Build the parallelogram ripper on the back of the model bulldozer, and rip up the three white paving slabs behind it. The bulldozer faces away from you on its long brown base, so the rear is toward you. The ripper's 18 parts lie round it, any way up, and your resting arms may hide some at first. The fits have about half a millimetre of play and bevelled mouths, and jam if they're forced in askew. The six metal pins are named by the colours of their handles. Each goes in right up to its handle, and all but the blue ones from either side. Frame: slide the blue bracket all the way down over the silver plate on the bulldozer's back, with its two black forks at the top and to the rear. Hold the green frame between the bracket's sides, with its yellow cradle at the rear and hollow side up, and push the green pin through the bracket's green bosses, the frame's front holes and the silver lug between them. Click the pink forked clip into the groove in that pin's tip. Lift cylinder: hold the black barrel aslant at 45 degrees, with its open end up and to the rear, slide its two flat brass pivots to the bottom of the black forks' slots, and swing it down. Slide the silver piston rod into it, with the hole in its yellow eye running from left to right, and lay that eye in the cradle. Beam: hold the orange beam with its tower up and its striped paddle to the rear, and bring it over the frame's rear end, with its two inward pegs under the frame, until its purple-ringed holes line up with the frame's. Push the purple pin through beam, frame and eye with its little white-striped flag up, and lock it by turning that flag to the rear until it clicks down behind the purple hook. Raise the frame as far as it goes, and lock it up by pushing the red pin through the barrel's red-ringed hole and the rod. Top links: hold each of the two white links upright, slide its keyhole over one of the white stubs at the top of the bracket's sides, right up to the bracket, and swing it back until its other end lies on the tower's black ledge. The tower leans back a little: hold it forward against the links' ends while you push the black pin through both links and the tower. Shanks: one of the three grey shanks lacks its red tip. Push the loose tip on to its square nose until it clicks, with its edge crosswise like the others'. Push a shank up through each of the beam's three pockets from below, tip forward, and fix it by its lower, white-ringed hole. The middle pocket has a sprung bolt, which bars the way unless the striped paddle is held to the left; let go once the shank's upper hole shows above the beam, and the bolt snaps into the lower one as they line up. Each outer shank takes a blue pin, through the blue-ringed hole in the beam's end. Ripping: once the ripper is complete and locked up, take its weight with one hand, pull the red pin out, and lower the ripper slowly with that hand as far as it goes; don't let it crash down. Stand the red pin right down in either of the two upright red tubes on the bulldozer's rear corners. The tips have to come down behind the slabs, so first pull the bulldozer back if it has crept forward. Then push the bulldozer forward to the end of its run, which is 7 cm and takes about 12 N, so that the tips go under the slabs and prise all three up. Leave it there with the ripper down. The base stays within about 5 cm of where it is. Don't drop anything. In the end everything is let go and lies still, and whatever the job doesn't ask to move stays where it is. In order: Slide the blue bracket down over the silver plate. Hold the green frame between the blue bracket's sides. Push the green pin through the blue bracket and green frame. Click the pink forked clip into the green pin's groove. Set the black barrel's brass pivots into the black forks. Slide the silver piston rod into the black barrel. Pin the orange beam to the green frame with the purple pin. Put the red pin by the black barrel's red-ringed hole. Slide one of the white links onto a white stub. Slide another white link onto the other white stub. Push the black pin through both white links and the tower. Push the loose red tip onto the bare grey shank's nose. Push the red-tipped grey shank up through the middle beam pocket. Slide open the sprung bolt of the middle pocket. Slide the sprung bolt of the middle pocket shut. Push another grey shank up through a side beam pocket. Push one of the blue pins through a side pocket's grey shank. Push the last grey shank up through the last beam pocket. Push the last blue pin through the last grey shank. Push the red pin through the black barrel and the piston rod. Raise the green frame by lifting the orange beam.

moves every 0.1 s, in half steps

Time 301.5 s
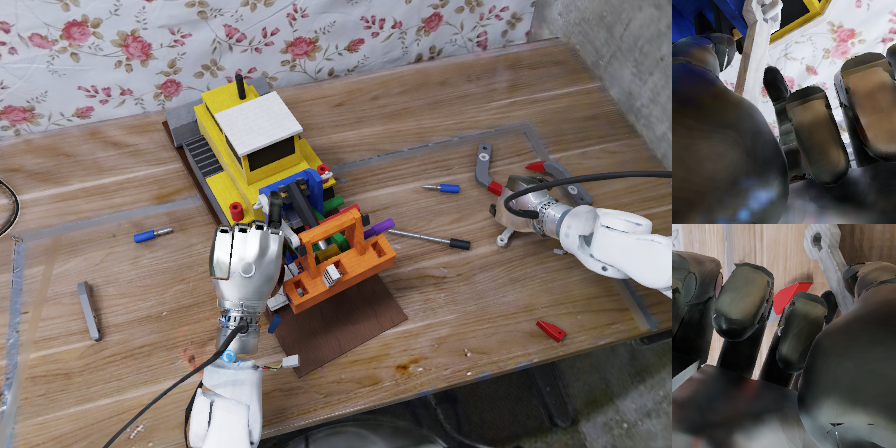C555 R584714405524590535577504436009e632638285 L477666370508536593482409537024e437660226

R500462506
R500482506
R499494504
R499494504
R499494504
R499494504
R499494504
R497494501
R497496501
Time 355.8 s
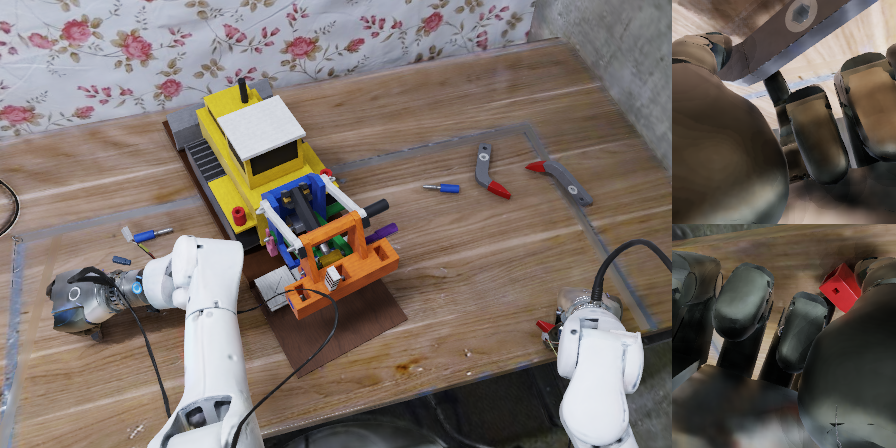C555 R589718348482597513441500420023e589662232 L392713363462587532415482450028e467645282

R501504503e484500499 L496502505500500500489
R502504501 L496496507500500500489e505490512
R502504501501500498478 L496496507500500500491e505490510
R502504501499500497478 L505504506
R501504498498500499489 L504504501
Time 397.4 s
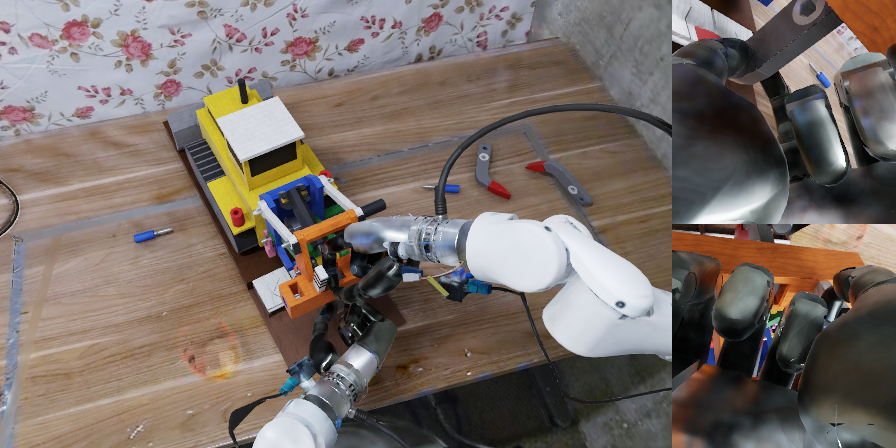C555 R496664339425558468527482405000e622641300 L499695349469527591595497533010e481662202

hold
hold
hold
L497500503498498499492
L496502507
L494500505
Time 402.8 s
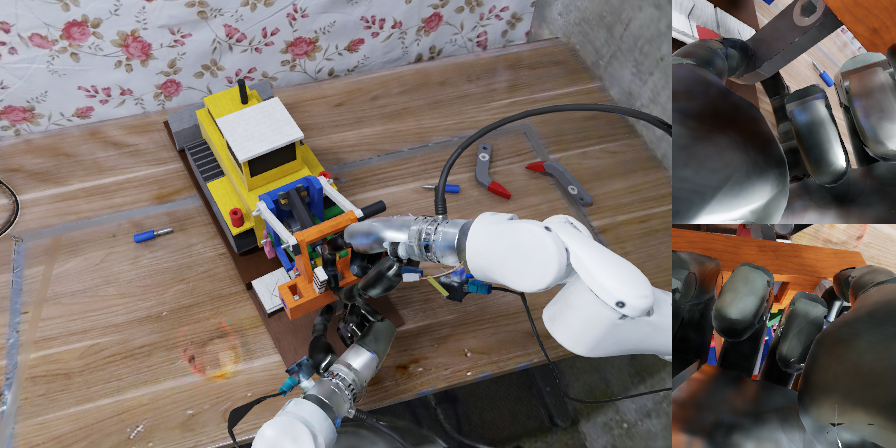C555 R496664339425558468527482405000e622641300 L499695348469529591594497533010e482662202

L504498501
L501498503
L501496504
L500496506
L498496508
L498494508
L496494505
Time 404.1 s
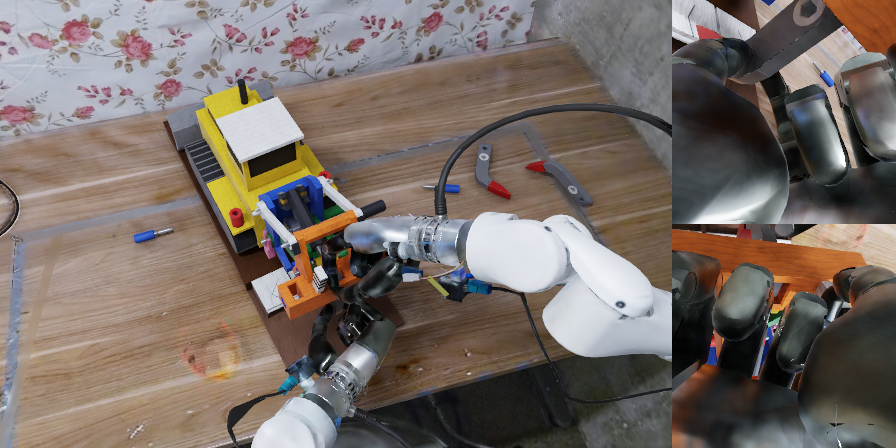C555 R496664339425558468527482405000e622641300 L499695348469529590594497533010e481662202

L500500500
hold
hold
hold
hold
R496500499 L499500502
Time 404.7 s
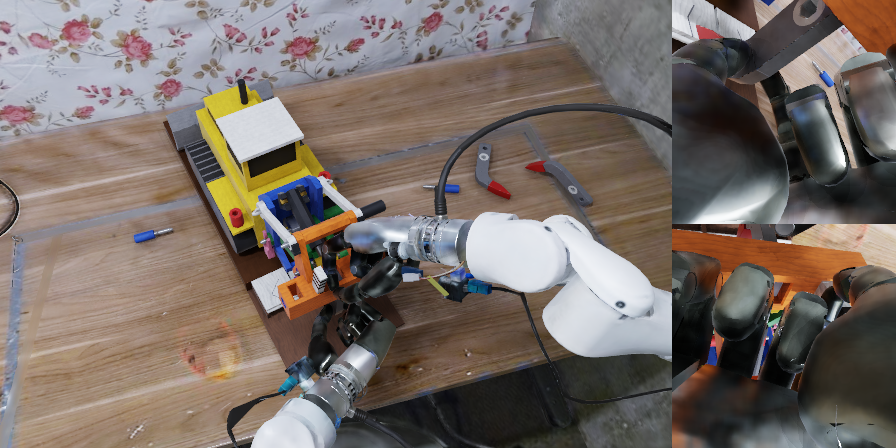C555 R496664339425558468527482405000e621641300 L499695348469529591594497533010e481662202

R493500496 L500502506
R494498498 L500502506
R496498499 L499500504
R498496499
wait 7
R496500499 L501502503
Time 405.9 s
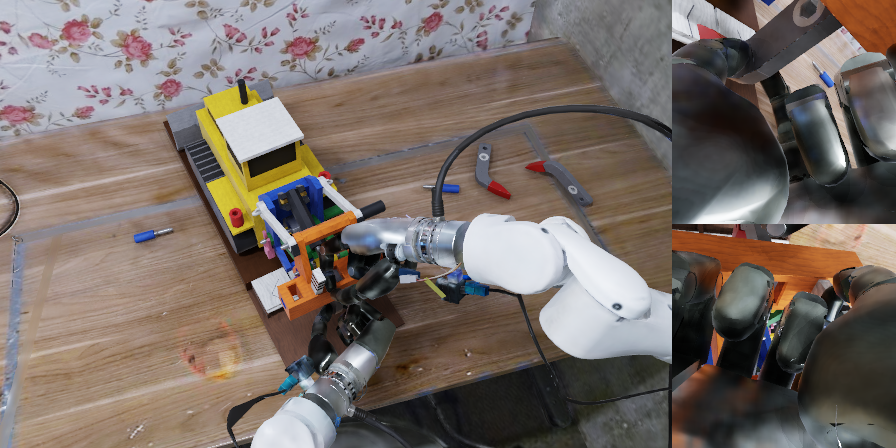C555 R495664339425558468527482405000e621641300 L499695349469528591594497533010e481662202

R494500498 L501504503504500499493
R494500498 L501506503506500500493
L503508499506500500493
L505510497504500499493
L505512497504502499493
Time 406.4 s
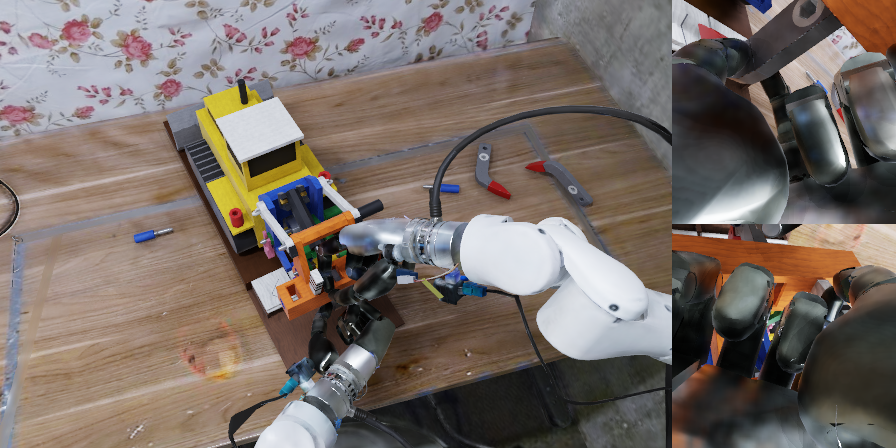C555 R495664338425558468527482405000e620641301 L499695350468523592594494534010e480662202

L506512495
L504510495
L504508495
L504508495
L504508495
L504508495
L503506497
L503506497
L503504497
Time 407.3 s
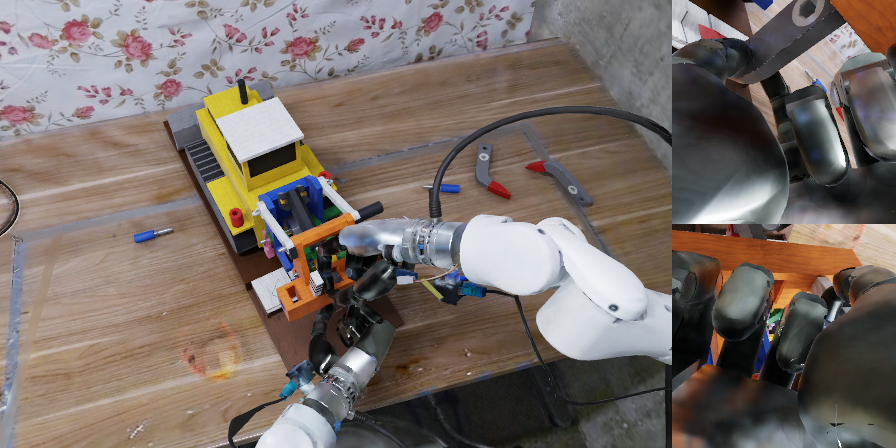C555 R495664338425558468527482405000e620641301 L499696350469522592594494533010e480662202

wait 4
L497500501
L494500500
L493496502
L493490502
L492486504
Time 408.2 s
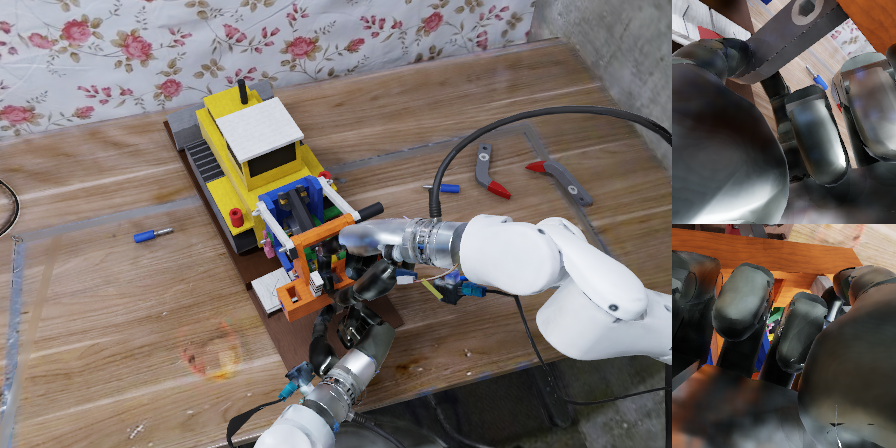C555 R495664338425558468527482405000e620641301 L499697349470524592594494532010e479662202

L492482504
L494480505
L494480505e513498500
L494484505e512498502
L494486506
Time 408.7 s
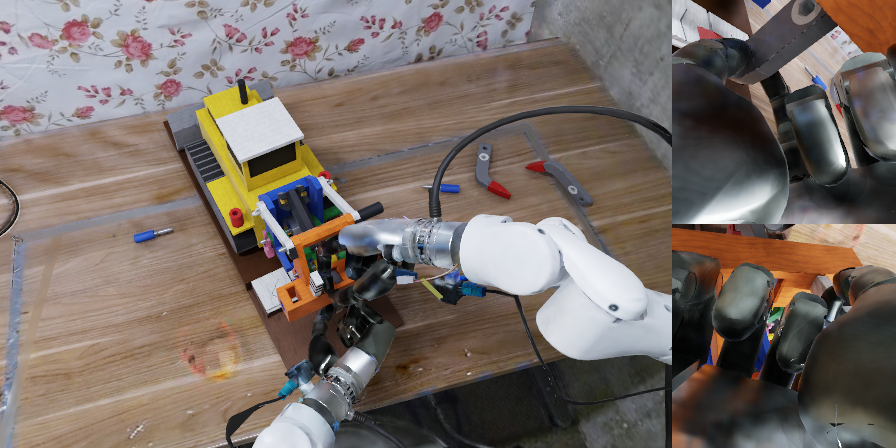C555 R495664338425558468527482405000e620641301 L499695349470524592595495532010e481662201

L494488506
L494488506
L494488506
L494488506
L494490505
L494492505
L495496503
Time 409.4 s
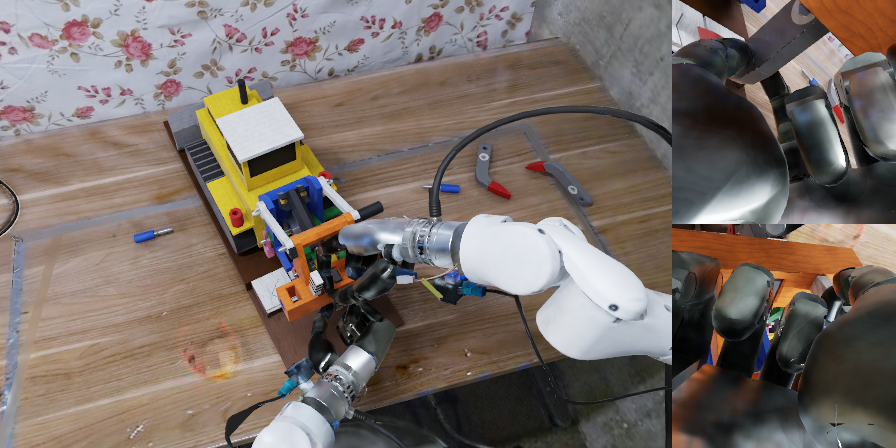C555 R495664338425558468527482405000e620641301 L499694350470523592594494532010e481662201

L495498503
L496498501
L496498501
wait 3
L500500500
hold
L500496500
L500492500
L502488501
L502488501
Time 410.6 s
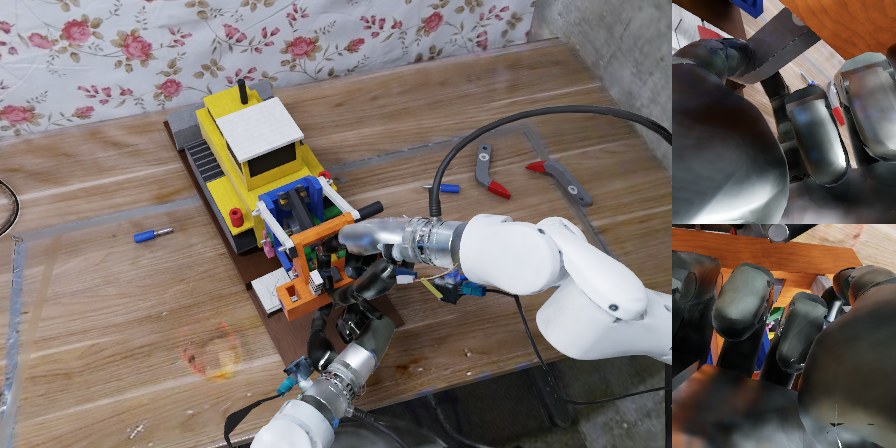C555 R495664339425558468527482405000e620641301 L499693350469523592594494533010e481662202

L502488501
L502488501
L502486501
L502486501
L502490501
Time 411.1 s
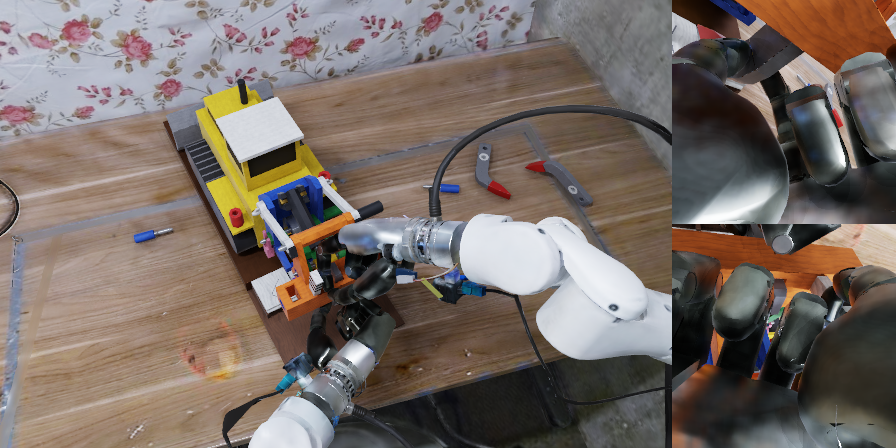C555 R495664339425558468527482405000e620641301 L499690350469523592594494533010e482662202

L502496501
hold
hold
R511498504 L504498499
R519496508 L506498500
R521496513 L506498500
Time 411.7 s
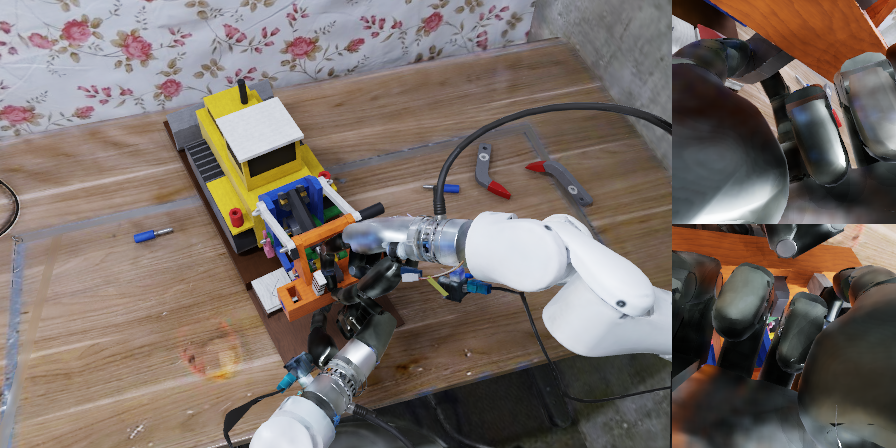C555 R496663339425558467527482406000e622640300 L499690350469523592594494533010e482662202

R515498511 L504500499
R515500511
R515500511
R517498514
R519500514
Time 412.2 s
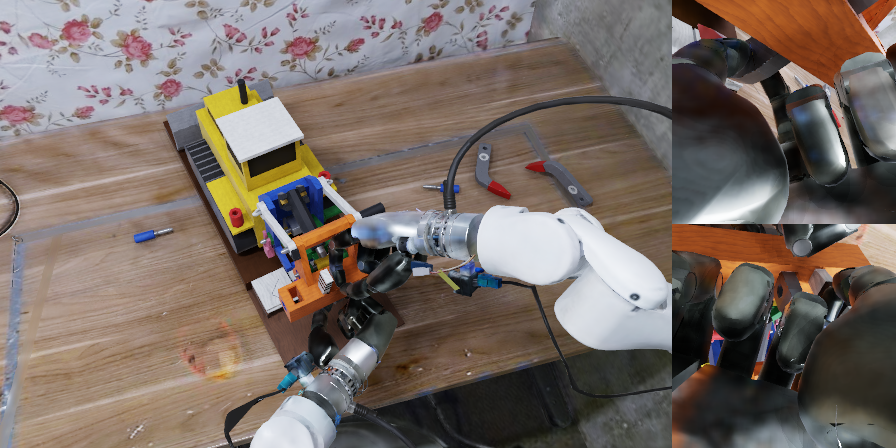C555 R499662340425558467528482406000e624639298 L499689350469523592594494533010e482662202

R517500514
R512502510
R508502509
R506502508
R504502508
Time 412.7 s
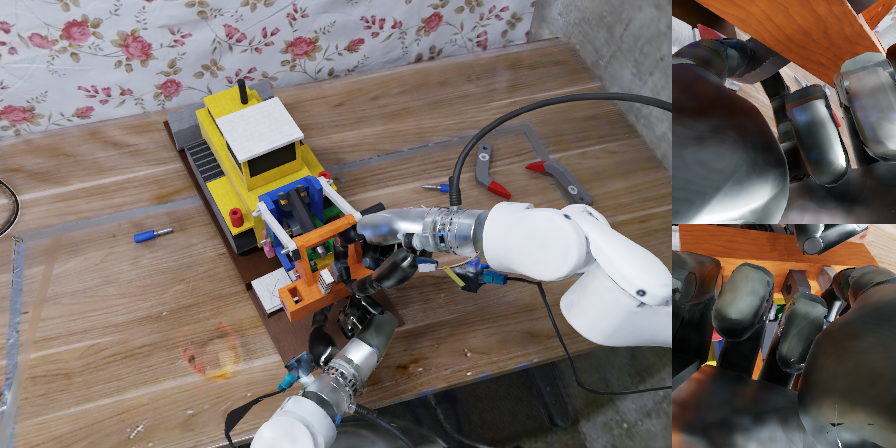C555 R500662341425558467527482405000e625639297 L499689350469523592594494533010e482662202

R505502506
R505502506
R503502505
R503502503
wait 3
L500500500
L500496500
L500494500
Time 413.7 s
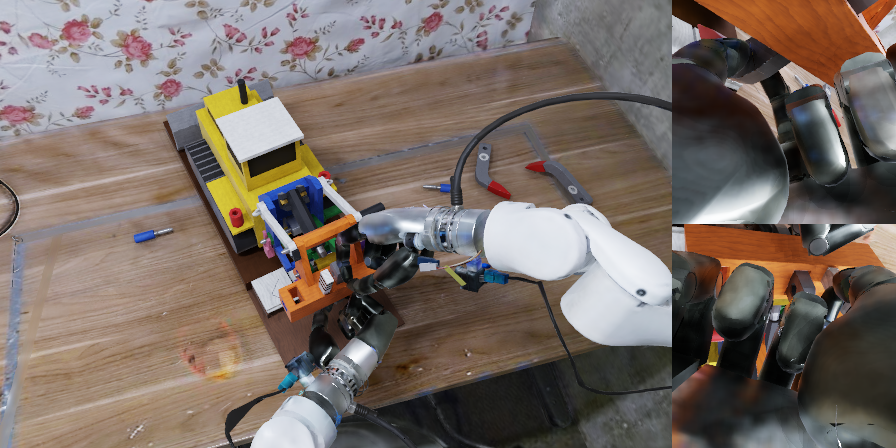C555 R501663341425558468527482405000e625639297 L499689350469523592594494533010e482662202

L500492500
L500490500
L500490500
L501488503
L501486503
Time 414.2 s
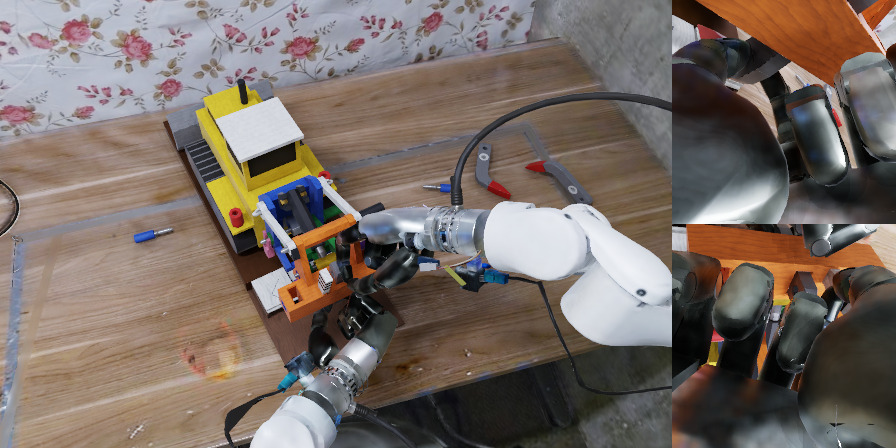C555 R501663342425558468527482405000e625639297 L499689350469524592594495533010e482662201

L501486503
L501488503
L501490503
L501490503
L499490502
L499492502
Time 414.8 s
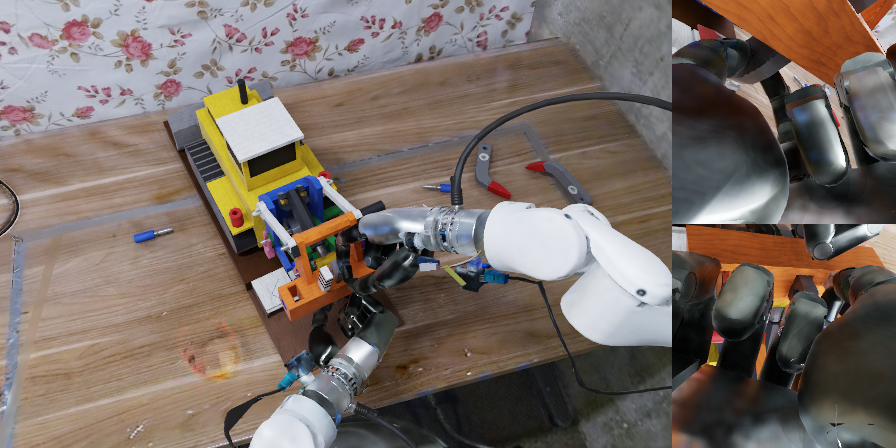C555 R501663342425558468527482405000e625639297 L499688350469523592594495533010e482662201

L499494502
L499496502
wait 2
L500502500
L500506500
L501512498
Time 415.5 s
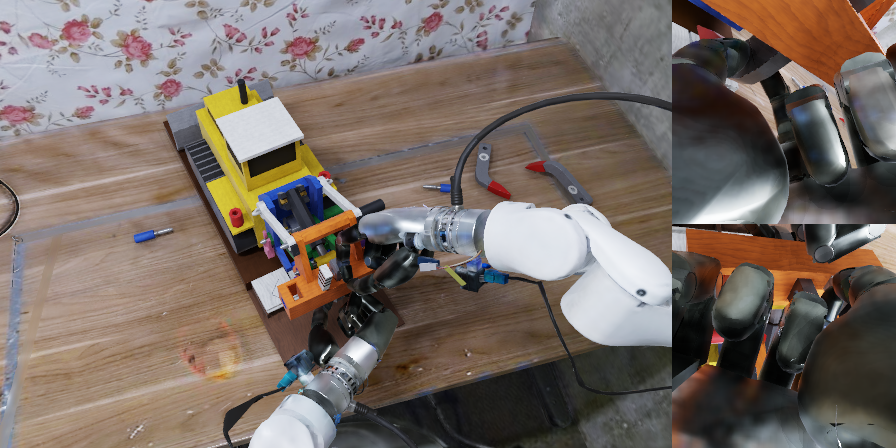C555 R501663341425558468527482405000e625639297 L499688350469522593594494533010e482662201

L501516496
L501518496
L499520496
L499518496
L497516495
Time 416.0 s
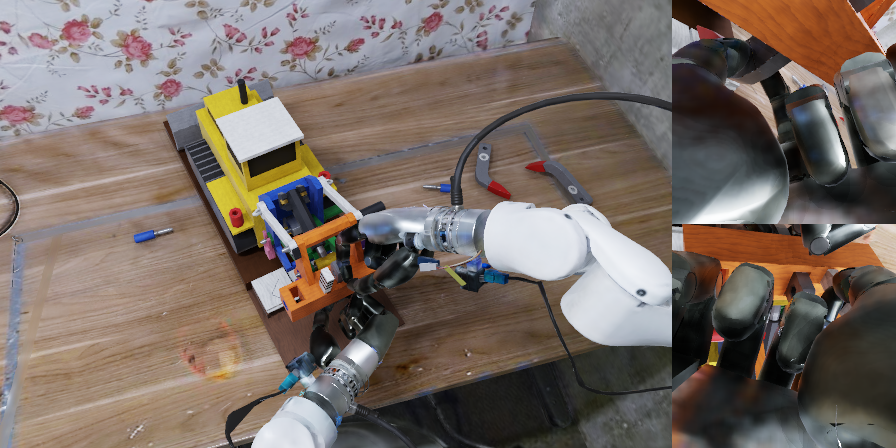C555 R501663341425558468527482405000e625639297 L500689350470522593594494532010e482662201

L497512495
L499512496
L499512496
L499512496
L499510497
L499510497
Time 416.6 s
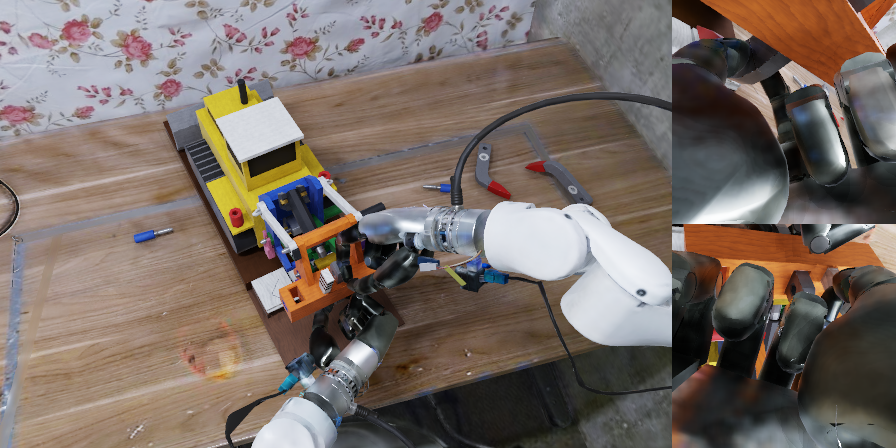C555 R501663341425558468527482405000e625639297 L500689350469522593594494533010e482662201

L499508497
L499508497
L501508498
L501506498
L501504498
L501500498
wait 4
L501500498500500500514
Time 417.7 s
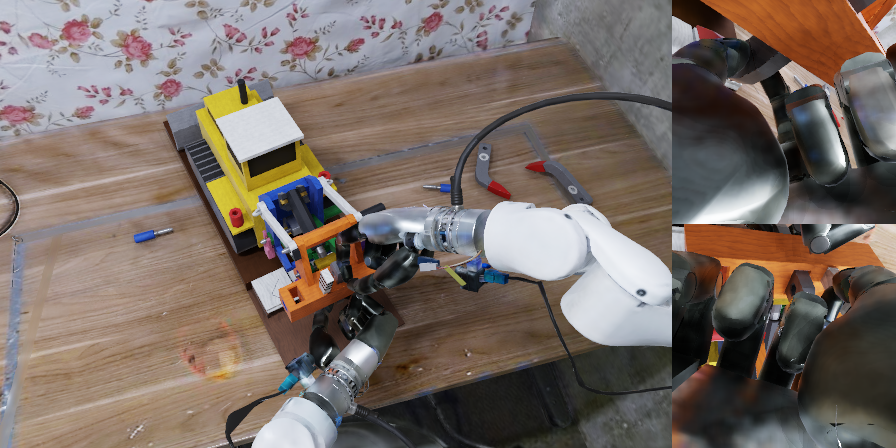C555 R501663341425558468527482405000e625639297 L499689350469522592594494533010e482662201

L498500499500500500508
L498498499500500500512
L497490503500500500508
L497486503502500501513
L496482505502500501510
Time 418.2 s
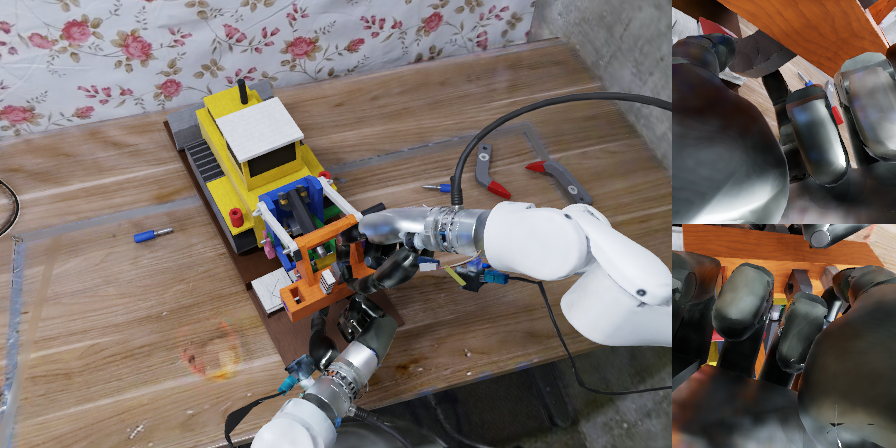C555 R501663341425558468527482405000e625639297 L499690349469524592594495533026e482661201

L496484505502500501505
L498486506
L498488506
L500488506
L501490504
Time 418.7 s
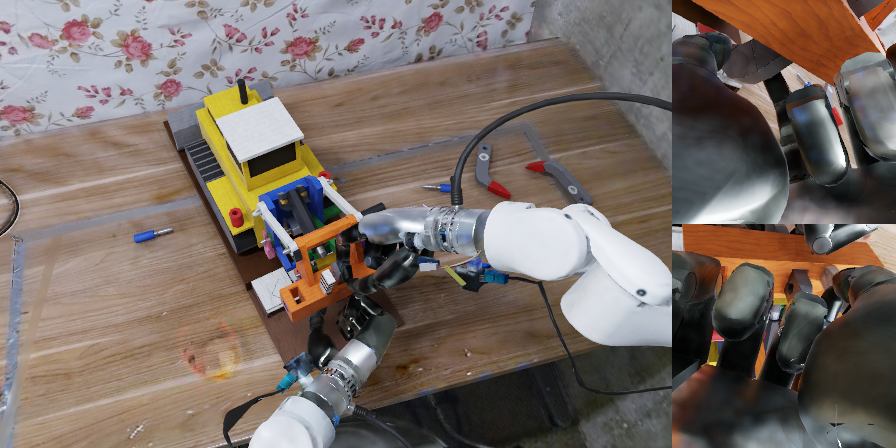C555 R501663342425558468527482405000e625639297 L499689350469524592594495533028e482662201

L499492502
L499496502
hold
hold
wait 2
R524484505502500501515
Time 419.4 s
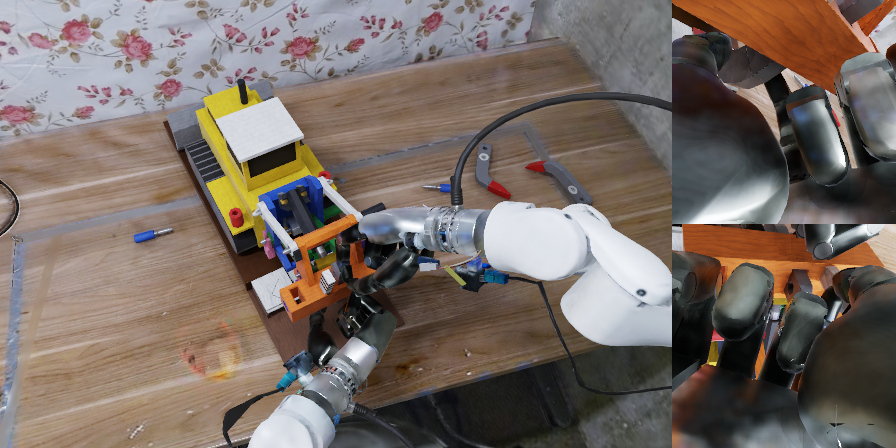C555 R502662342425558468527482405001e626638296 L499688350469523592594495533029e482662202

R550470509504500501515
R567462514508502500511
R547478510
R546480506504502499515
R555472504504500499515
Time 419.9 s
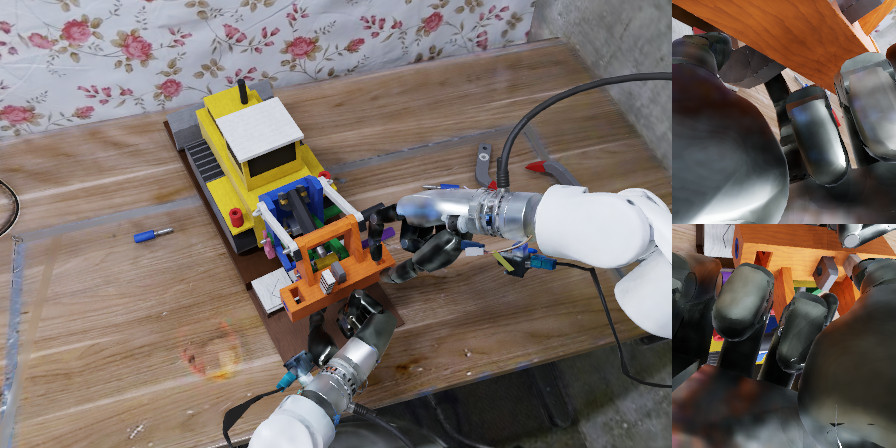C555 R513654344424559471526487404022e634634288 L499689350469523592594495533029e482662201

R565466512506502500508
R546480508
R546480508504504501508 L507500483504504501500
R556474509506502500508 L514500469508510502500
R569468515506504500500 L518508455507514504500
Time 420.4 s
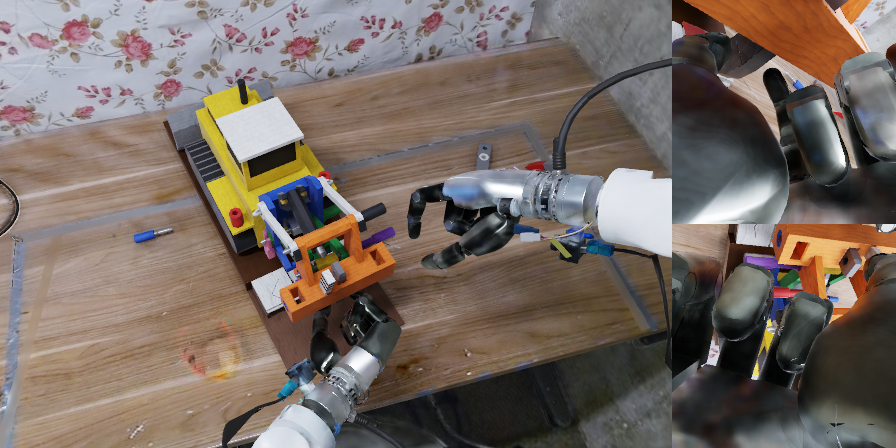C555 R526647346424561475526493404033e639633277 L501688347473519594596494528029e480661198

R547480510 L510508468503510503500
R550486515504506499500 L504506472506506508500
R560488514509506499500 L500498473515502513500
R575486523511510499500e497522436 L501502469516502515500
R550494513504508501500 L503510476508502509500
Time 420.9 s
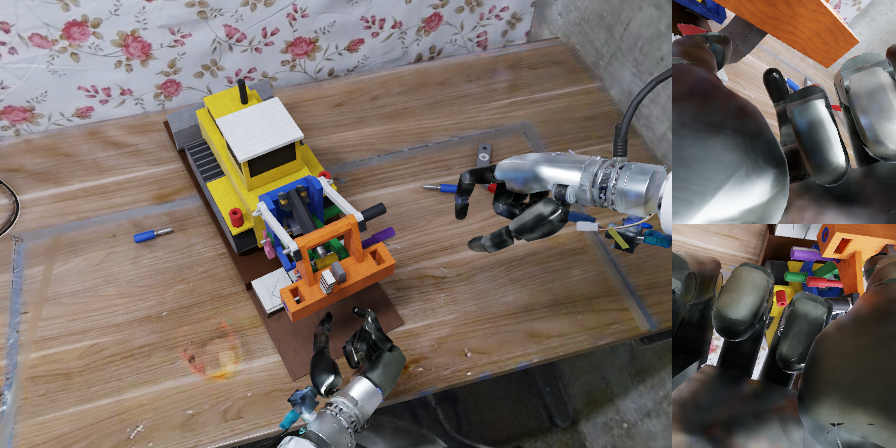C555 R540642350424563483521499402033e640636265 L502687341475507597597500525029e475658192

R550502515506510502500 L500506479510500509500
R561510521509512499500 L496500480515498513500
R576514525511516497500 L499504475516500515500
R552512516507510498500 L501506482510500509500
R545522516505512497500 L501504484510500509500
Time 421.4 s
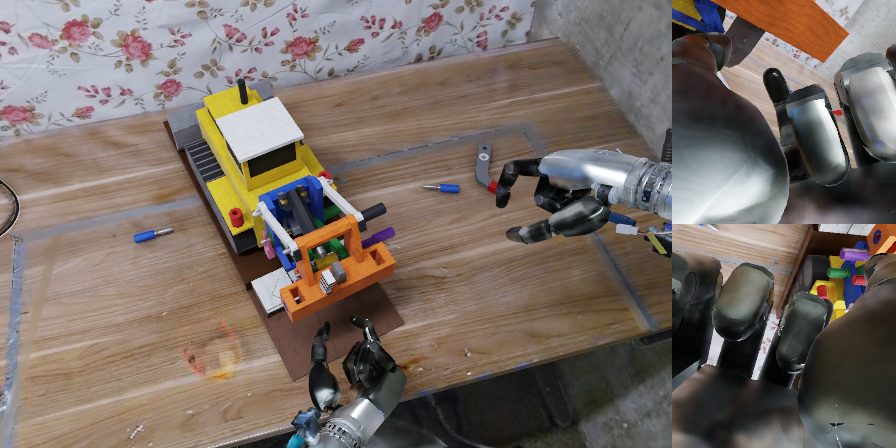C555 R553644355424565496512508401033e638638253 L500686337474492596596507527029e472657188

R554530523509516497500 L498498480515498513500
R563536526511518497500 L499500477519498514500
R544528514504512499500 L501506482510500507500
R541532517504514499500e483512466 L501502482511502505500
R548536527507516498500e480514464 L496490480519500508500
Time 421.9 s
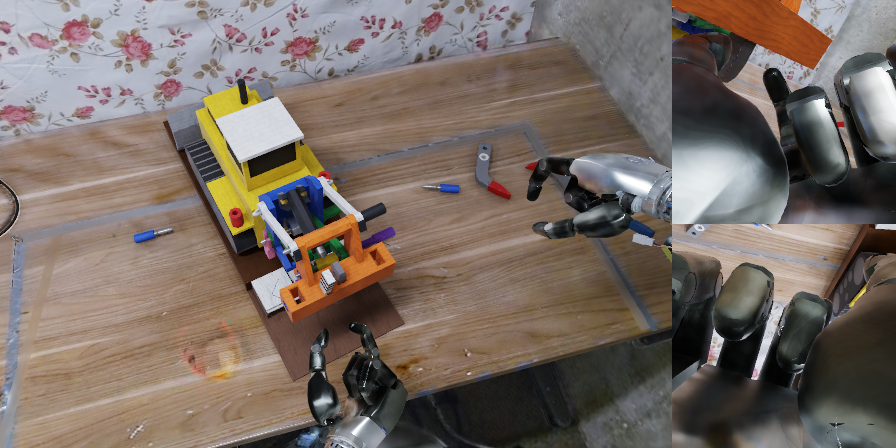C555 R565650361427567512500517401033e636640243 L500684333474476593595511529029e470656186

R552548529506518500500 L495492475520500508500
R535534517504512499500 L497500482513500506500
R529536521499512502500 L497494482514502502500
R535538536499514504500 L496480480519502500500
R544544547497518503500 L494478477521504498500
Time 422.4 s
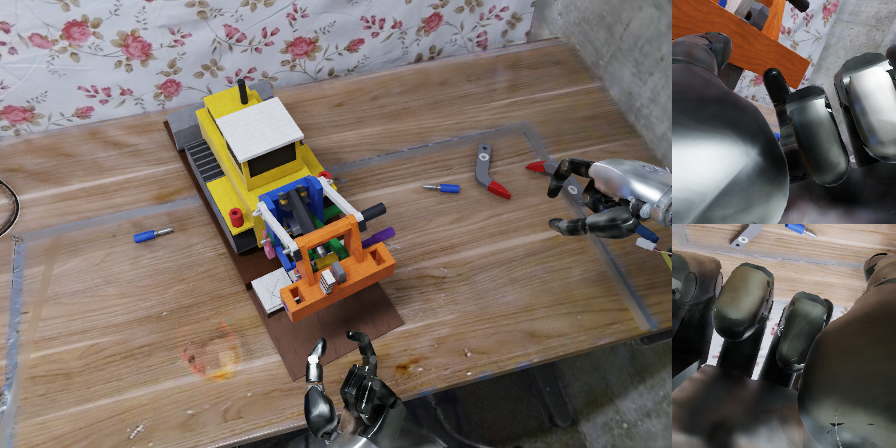C555 R575659369429567523487520403033e633642240 L499680328475460588595508530029e466656187

R528528532499512502500 L496490486513502500500
R520524536496512505500 L495488488514504496500
R523530549491514508500 L495476482519506491500
R529536561489516509500 L496474480519508491500
R516522543494510506500 L500486487512504495500
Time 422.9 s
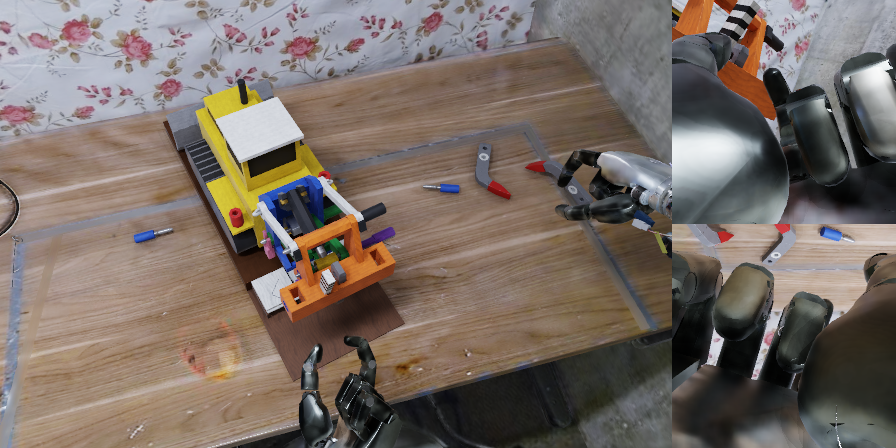C555 R582666379429565528474514404033e631645247 L498674324476448582596498527029e462657190

R509520545491508510500 L501482490511504493500
R510526557486510512500 L500474485514508488500
R514530571484514512500 L499468483517510484500
R506516550491508508500e483516554 L497484491511506491500
R498520547492508506500e480516550 L499482489509506490500
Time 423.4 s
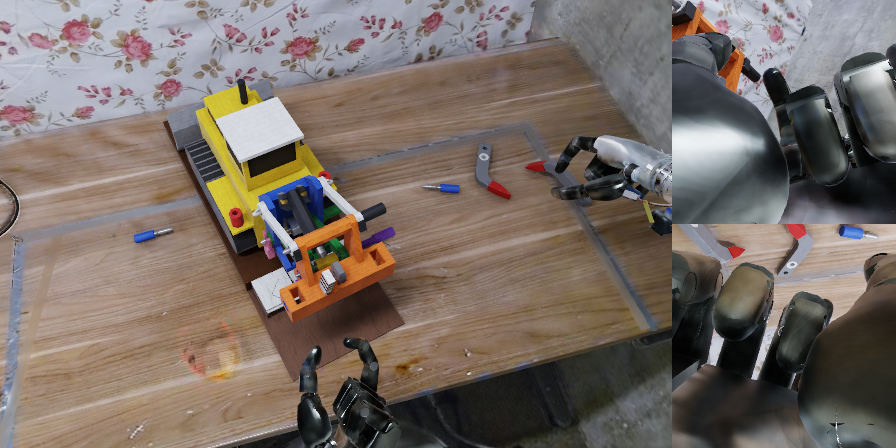C555 R585672392427562528465502406033e629648260 L498668321474442577597485521029e459658193

R496532555489514507500 L498472485512508487500
R495540565487516507500 L500466481515510484500
R492524546492508504500 L499480489511506491500
R487528542494510498500 L500478487509506490500
R482542545494514494500 L498466480513508485500
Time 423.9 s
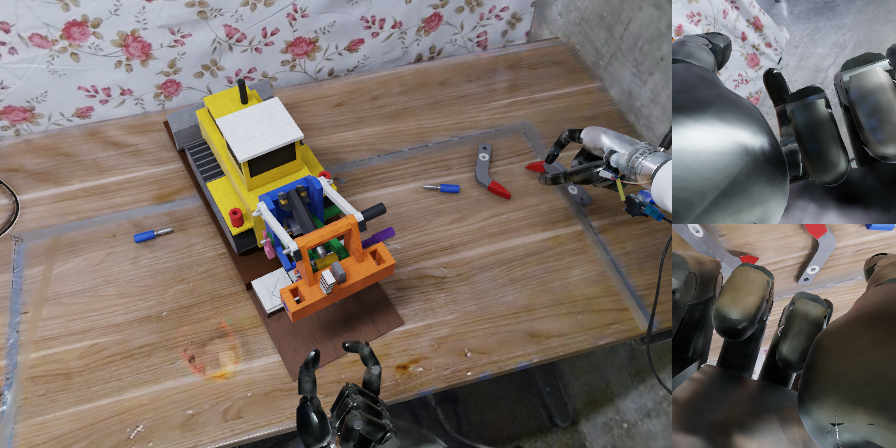C555 R585680403430564532454495411033e625651272 L497661316472436572595472513029e457660197

R472552550492514493500 L497458476514510483500
R477532535495508496500 L498476487507506490500e476500511
R474534532498510493500 L496468480504506489500e464490495
R470546535498514487500 L495450467502510486500
R456558533496514486500 L495442461502512486500
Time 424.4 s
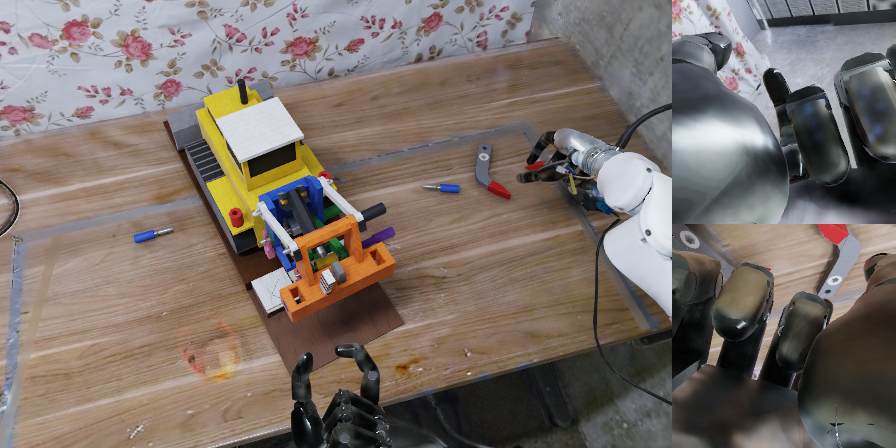C555 R581691412441571538443497418033e618653283 L495651311468436570591460505029e452658197

R463538524499508491500 L501462469501510490500
R466530521498506493500 L503482484499506496500
R477530520499508491500 L504496495e477494501
R474530517498506493500 Le477494506
R477526514497506495500
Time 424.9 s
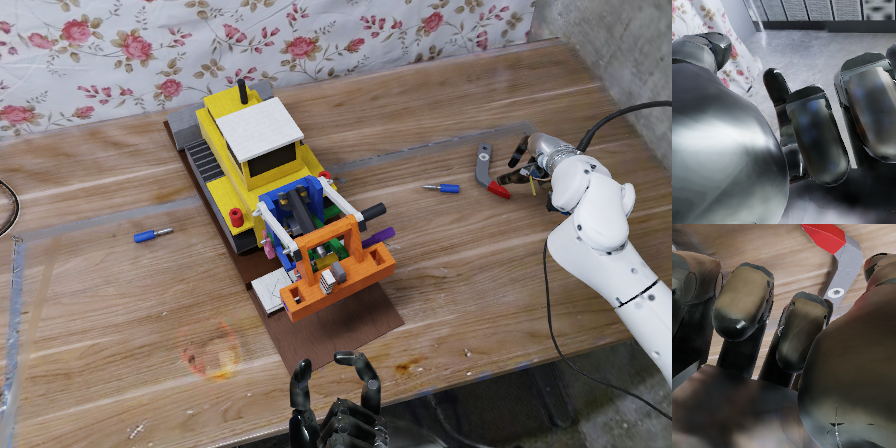C555 R575699417449575541437501422033e610654290 L495647308468438571590457502029e447656195

R481520513499504496500
R484516512499504496500
R487516509
R487514507499502497500 Le483496507
R487514507499502497500 Le481496509
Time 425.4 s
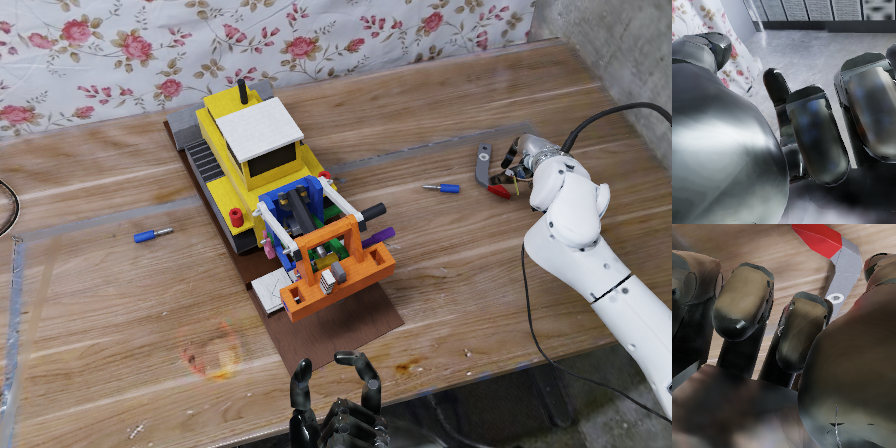C555 R573702420453577543435503424033e605655294 L495647308468438571590457502029e446656195

R487514507499504497500
R490510505
R491506501
R496502501
R498502499
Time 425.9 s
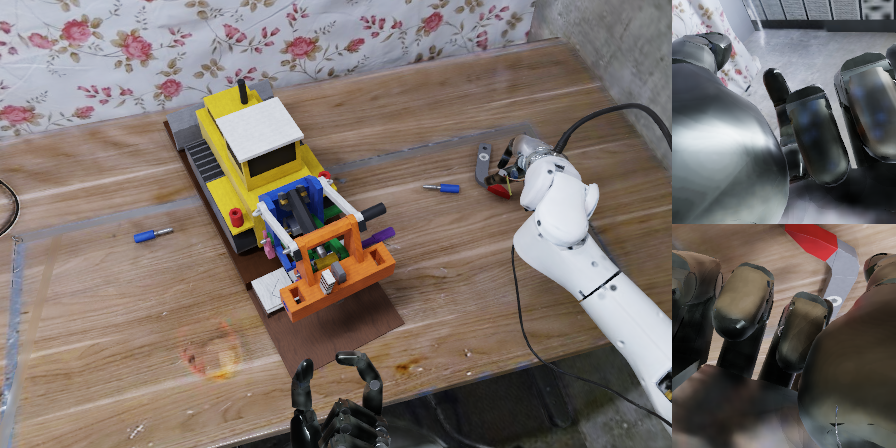C555 R572703420454578543434503425033e603655295 L495647308469437571590457502029e445656196

R498504499
R498504499
hold
hold
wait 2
R512520502492498493500
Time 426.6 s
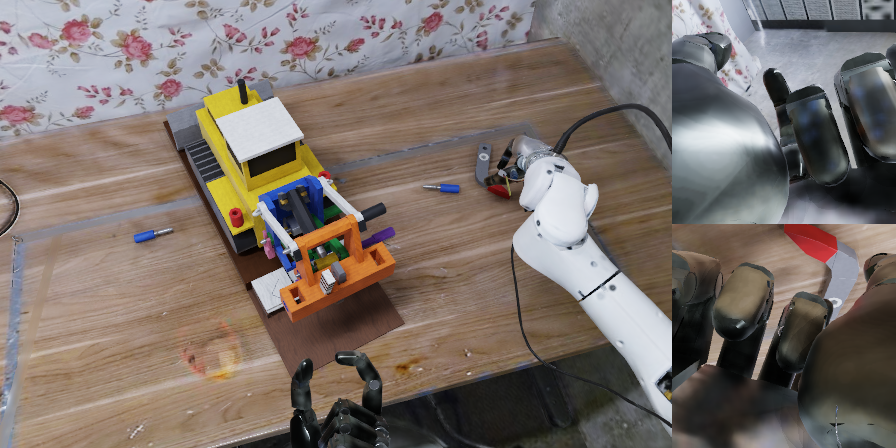C555 R572705420455579542434502425033e603655296 L495647308469437571590457502029e445656196

R526540504483498488500
R524526505488500492500
R520520510492500493500
R517526507490500493500
R519528506490500493500
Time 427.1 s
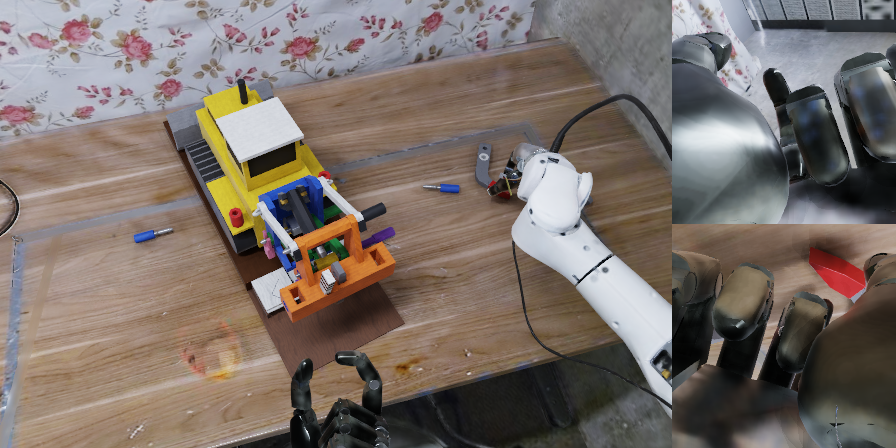C555 R576713421460586533434498425033e602652301 L495647308469437571590457502029e445656196

R508520509495500494500
R501518509
R494514506
R494512505
R492512506
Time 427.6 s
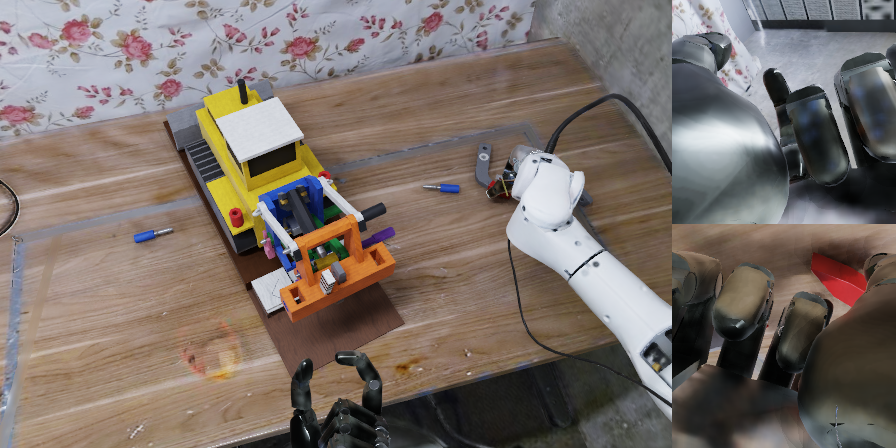C555 R577717422462587532434499425033e600652303 L495647308469437571590457502029e445656196

R492512506
R492510504
R494506505500498500488
R496506505498498499488
R497504503498500499492
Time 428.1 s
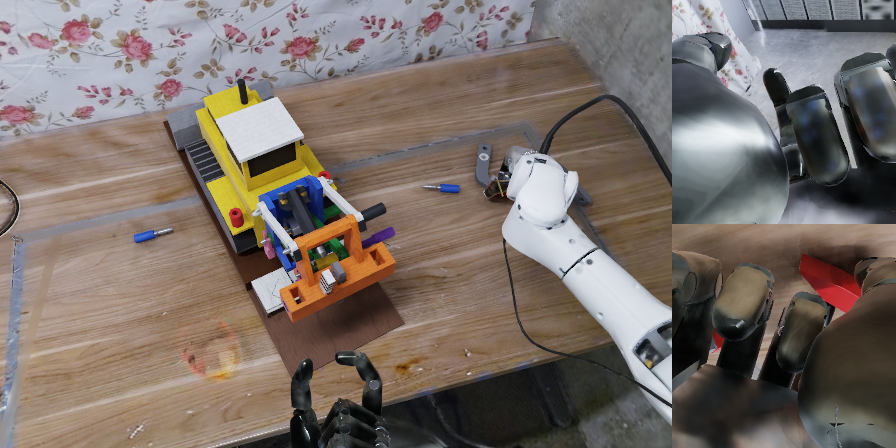C555 R575718424462587531435499424023e598652304 L495647308469437571590457502029e445656196

R499504502
R500504500500500500479
R501502498500500500480
R501502498500500500489
R501502498500500500489
R501502498500500500489
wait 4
R500476500
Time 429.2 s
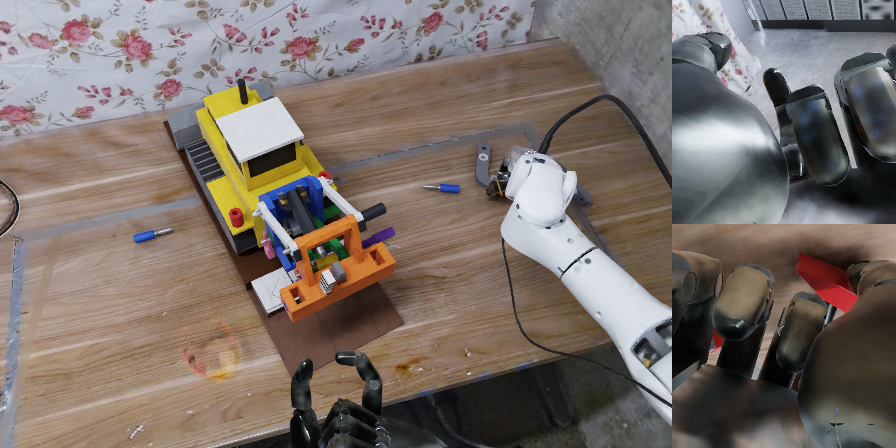C555 R575718424462587531435498424014e598651305 L495647308469437571590457502029e445656196

R500450500
R501430504
R501424511
R501450511
R501474509
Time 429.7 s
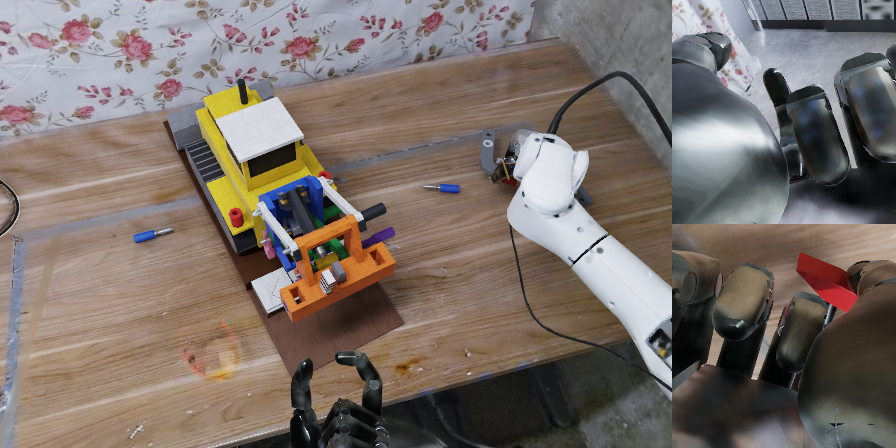C555 R575707423462587531435498424014e601649306 L495647308469437571590457502029e445656196

R501490504
R501492504
R503492505
R503492505
R501494504
R499496502
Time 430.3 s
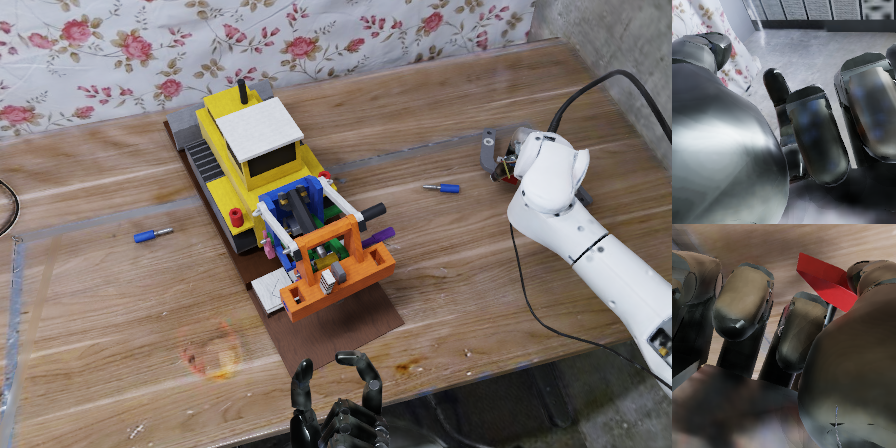C555 R575707424462587531435498424014e602649306 L495647308469437571590457502029e445656196

hold
hold
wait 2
R479468473509490492490
R457436443519480485490
R440428423522472482490
